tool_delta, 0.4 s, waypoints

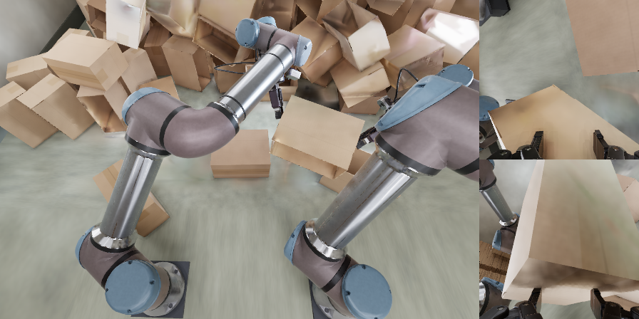R 381 665 444, -82 44 -37, 18 80 57, 58. L 125 635 562, 19 69 -69, 27 64 72, 59. Camera 960, -3 86 51, 100 4 0

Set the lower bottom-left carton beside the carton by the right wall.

R574474614476512490501 L607477449483517520499
